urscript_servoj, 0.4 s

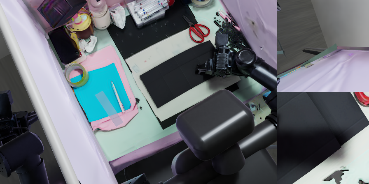R joints 10 -33 13 -94 -110 37 -72, 270 -285 -9, -1 2 -100, -64 -77 -1, 103. L joints -8 52 9 -115 17 82 -46, 460 430 289, 52 -23 -82, -40 -92 1, 107. Camera 105 183 1462, 17 -10 -98, -51 -86 0
servoj([0.1825, -0.5826, 0.2182, -1.6358, -1.9218, 0.6428, -1.2480]) # right
rq_move(8) # right
servoj([-0.1464, 0.9151, 0.1501, -2.0112, 0.3008, 1.4269, -0.8099]) # left
rq_move(0) # left

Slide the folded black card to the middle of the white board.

servoj([0.1642, -0.5897, 0.2256, -1.6212, -1.9207, 0.6563, -1.2447]) # right
rq_move(15) # right
